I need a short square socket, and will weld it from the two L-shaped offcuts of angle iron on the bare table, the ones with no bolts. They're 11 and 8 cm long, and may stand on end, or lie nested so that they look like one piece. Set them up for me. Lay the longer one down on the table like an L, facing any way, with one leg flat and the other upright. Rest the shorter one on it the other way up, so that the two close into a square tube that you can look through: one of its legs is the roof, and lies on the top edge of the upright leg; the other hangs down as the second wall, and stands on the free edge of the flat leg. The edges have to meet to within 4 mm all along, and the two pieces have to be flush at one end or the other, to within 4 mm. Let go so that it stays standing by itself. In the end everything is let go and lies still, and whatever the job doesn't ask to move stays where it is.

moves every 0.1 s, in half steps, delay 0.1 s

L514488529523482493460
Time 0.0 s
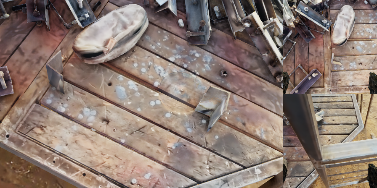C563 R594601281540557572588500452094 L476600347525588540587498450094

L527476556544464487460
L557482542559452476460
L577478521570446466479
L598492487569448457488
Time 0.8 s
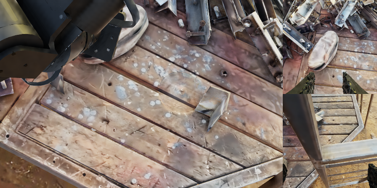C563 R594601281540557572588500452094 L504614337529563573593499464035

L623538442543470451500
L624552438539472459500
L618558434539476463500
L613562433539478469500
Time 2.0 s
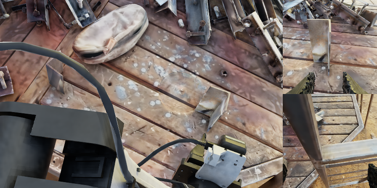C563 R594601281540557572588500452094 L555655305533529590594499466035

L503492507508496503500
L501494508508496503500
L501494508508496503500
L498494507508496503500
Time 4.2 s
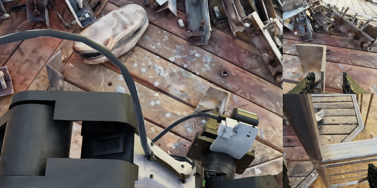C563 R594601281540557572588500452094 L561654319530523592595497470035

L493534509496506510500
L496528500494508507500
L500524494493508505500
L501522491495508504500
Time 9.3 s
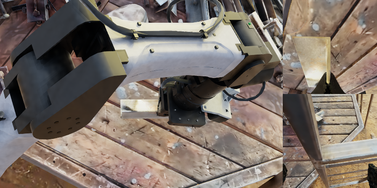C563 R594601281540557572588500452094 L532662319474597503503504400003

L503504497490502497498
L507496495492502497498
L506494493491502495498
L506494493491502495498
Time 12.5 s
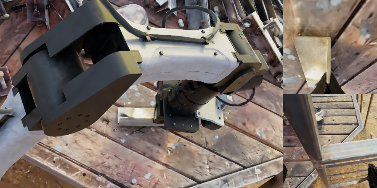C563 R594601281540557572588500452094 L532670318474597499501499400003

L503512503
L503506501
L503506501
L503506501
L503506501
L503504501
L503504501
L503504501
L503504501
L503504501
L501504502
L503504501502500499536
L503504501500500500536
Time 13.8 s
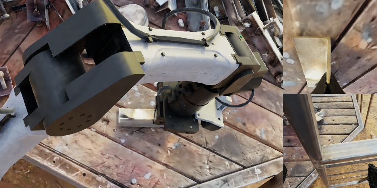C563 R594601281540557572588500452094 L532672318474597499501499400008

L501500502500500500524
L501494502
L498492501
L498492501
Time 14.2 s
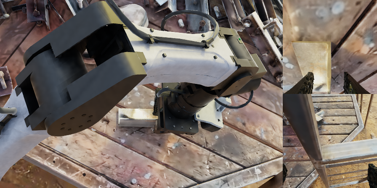C563 R594601281540557572588500452094 L532673318475597499501500400037

L498492501
L496480495499500503530
L494468491498500507530
L489448489495492509517
L484432487494484511500
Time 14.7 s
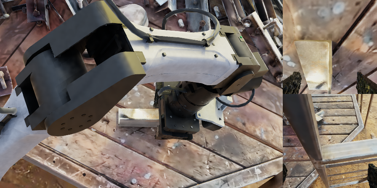C563 R594601281540557572588500452094 L533671319475597499501500400067

L468430485489454511500
L454430486487428510500
L437438499484402508500
L433434511487390505500
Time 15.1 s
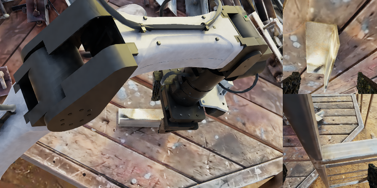C563 R594601281540557572588500452094 L530664320473596491521497402068

L429430517490386502500
L424430515490386502500
L423436511488388503500
L426444514488390503500
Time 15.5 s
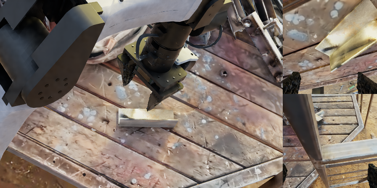C563 R594601281540557572588500452094 L519658327482595474569493428068

L426452514488392503500
L428456518488392503500
L431462521490392502500
L435466526492390501500
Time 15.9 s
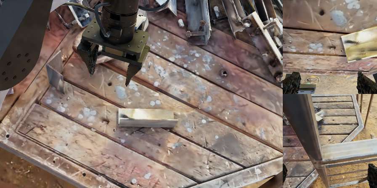C563 R594601281540557572588500452094 L505654334497593464597494475068

L436472530493390498500
L439476537495390498500
L439482541497392497500
L439486546499394498500
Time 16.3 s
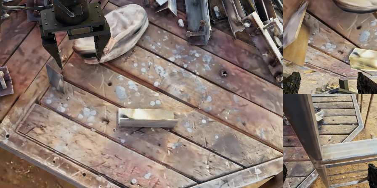C563 R594601281540557572588500452094 L491653340515591462595497530068

L442494543501404497500
L445500541503412497500
L465506514501440497500
L481510490497464499500
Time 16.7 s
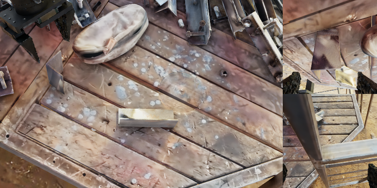C563 R594601281540557572588500452094 L478655346529591470571500571068

L500500485499484498500
L507490491503490497500
L513484499507494495500
L512482497507494495500
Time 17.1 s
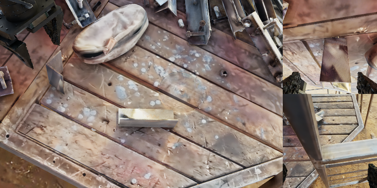C563 R594601281540557572588500452094 L476657345531590470564504577068

L512482497507494495500
L511482496505494496500
L510484498505496496500
L506492500
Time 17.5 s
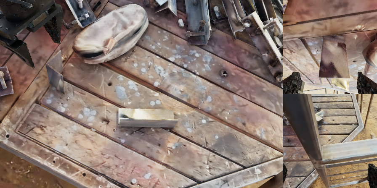C563 R594601281540557572588500452094 L476656345532591473562501578068

hold
hold
hold
hold
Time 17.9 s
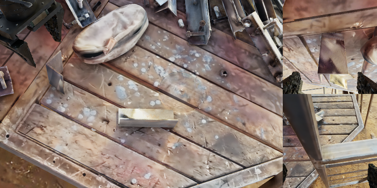C563 R594601281540557572588500452094 L477655345533591474561500579068

hold
L506504504
L513506506504500500500
L523512508
L529518508506500500500
L531526507508500499500
L530536505507500497500
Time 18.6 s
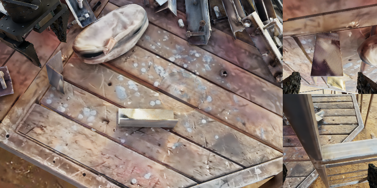C563 R594601281540557572588500452094 L479657345533591476561499579068

L525538499
L523540497504500499500
L516532487498502501500
L512524480494504502500
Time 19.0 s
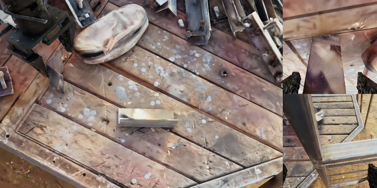C563 R594601281540557572588500452094 L482663343534591476561498579068

L507516484494502502500
L503512490
L503508497
L504506499
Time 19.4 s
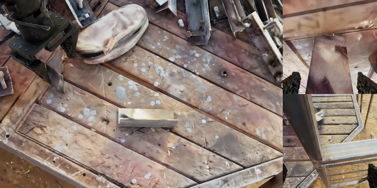C563 R594601281540557572588500452094 L483665341533591474562500579068

L504506499
L504506499
L502506499
L502506499
L500506500
L500506500
L500506500
L500504500
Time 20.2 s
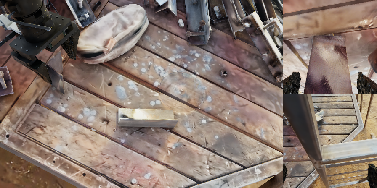C563 R594601281540557572587500452094 L484665341533591474562500579068

hold
hold
hold
hold
L500500500500502500460
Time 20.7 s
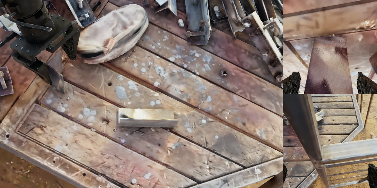C563 R594601281540557572587500452094 L484665341533591474562500578068

L500500500500500500460
L500500500500500500460
L498498501500500500461
L498498501500500500461
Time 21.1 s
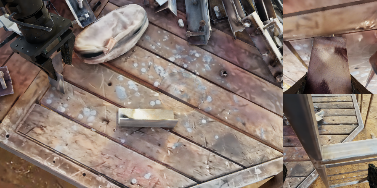C563 R594601281540557572587500452094 L484666341533591474562500578040

L498498501500500500461
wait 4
L499488498
L498478494498502501490
L503466501507510497490
L507454506519518494490
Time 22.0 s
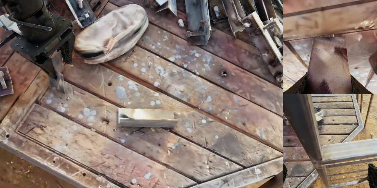C563 R594601281540557572587500452094 L484665341533591474562500578040

L518454512542536487490
L529452519564552481490
L536456516575562479490
L536468509575564479490
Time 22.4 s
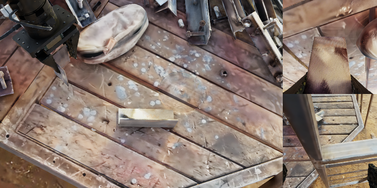C563 R594601281540557572587500452094 L487660342535592483573484567041

L537476507574562479490
L537474507575562479490
L541470505577562476490
L544466508578562475490
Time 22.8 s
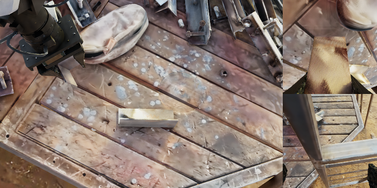C563 R594601281540557572587500452094 L491659338540591497586463536041

L549464509580564473490
L550462508581564470490
L553460505581566470490
L555456504582566468490
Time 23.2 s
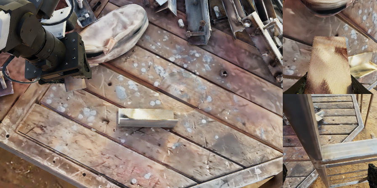C563 R594601281540557572587500452094 L494659334549587509587451498041

L558452505584568467490
L559450502585568464490
L558448501588568463490
L559444498590568462490
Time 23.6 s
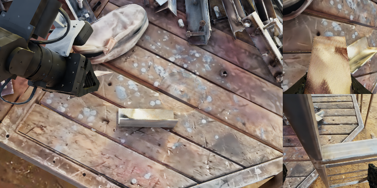C563 R594601281540557572587500452094 L499659330561578515576448460041

L559442498592568461490
L559440498594568461490
L559440496594568461490
L555438493596570460490
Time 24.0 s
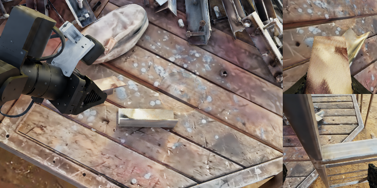C563 R594601281540557572587500452094 L503659327574565516553457427041

L555440491596570460490
L551446488596568460490
L546460486589562465490
L542464486586558466490
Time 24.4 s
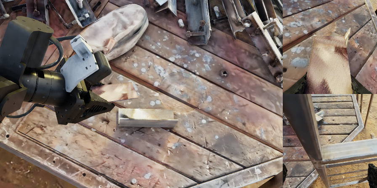C563 R594601281540557572587500452094 L508659324585552511525479405041

L536474494571546472490
L533484502557534475490
L522504496531522486490
L514520486510512492490
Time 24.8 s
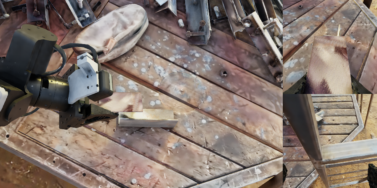C563 R594601281540557572587500452094 L511663322589546504506497400041

L510504487508510493490
L510488494511508489490
L512474504516506487490
L512472504518506486490
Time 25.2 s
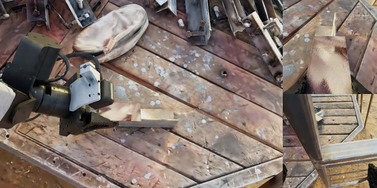C563 R594601281540557572587500452094 L511668320588548501504493400041

L512472504518506486490
L512472504518506486490
L512474504516506487490
L510476504513506489490
L508478503512504491490
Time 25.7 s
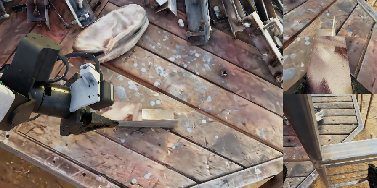C563 R594601281540557572587500452094 L512667320589546501503497400041

L505484502508502493490
L503490501
L503494501
hold
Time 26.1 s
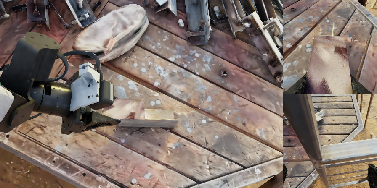C563 R594601281540557572587500452094 L513664320590543502501501400041

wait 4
L507498512503496501490
L514492525506492500490
L527492530508490499490
L536494535508488499490
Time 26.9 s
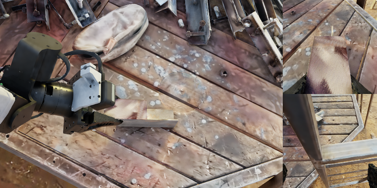C563 R594601281540557572587500452094 L514663320591541502500503400041

L540502531506490500490
L540506531506492500490
L530502533506490498490
L521508532504492500490
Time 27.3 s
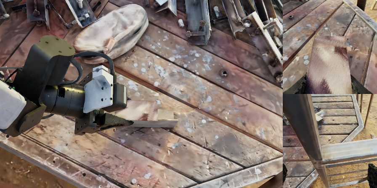C563 R594601281540557572587500452094 L519664320591541501500504400041

L516512528503494501490
L514516525
L510518520501494502490
L505518517500494504490
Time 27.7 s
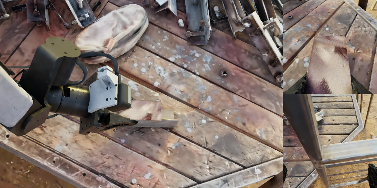C563 R594601281540557572587500452094 L521665320592540501499504400041

L502518516498494505490
L501522514496494506490
L501522514496494506490
L501518514496494506490
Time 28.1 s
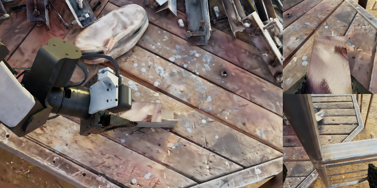C563 R594601281540557572587500452094 L521667320591541500499502400041

L502512516500494504490
L503510518500494504490
L503510518500494504490
L503510518500494504490
L501510514500494504490
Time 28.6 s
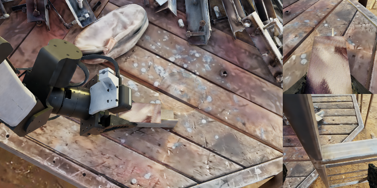C563 R594601281540557572587500452094 L521668321591542500500502400041

L500508511
L498506505
L499502503
hold
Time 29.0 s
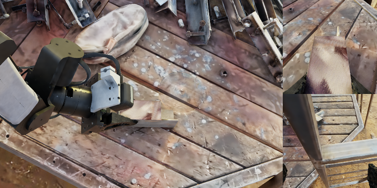C563 R594601281540557572587500452094 L521669322590543502501502400041

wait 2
L500502500
hold
L501504502
L501504502
L501506502498500501490
